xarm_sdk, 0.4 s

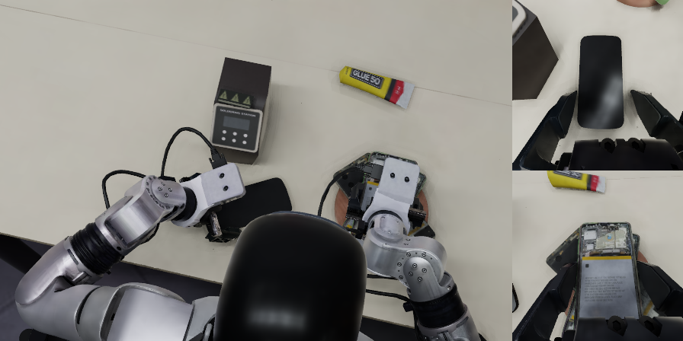R 295 -106 39, 71 -3 -70, -5 -100 0, 76. L 224 121 15, 30 -55 -78, -86 -51 4, 74. Camera -68 12 955, 36 9 -93, 23 -97 0
right.set_servo_cartesian([295.2, -106.0, 39.3, -179.8, -45.4, -2.9])
right.set_gripper_position(779)
left.set_servo_cartesian([223.5, 121.3, 15.0, 177.3, -38.8, -57.5])
left.set_gripper_position(764)

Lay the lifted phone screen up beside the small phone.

right.set_servo_cartesian([295.6, -106.3, 55.2, -176.9, -46.7, -3.6])
right.set_gripper_position(362)
left.set_servo_cartesian([214.0, 120.6, 59.3, 169.8, -51.8, -52.9])
left.set_gripper_position(850)
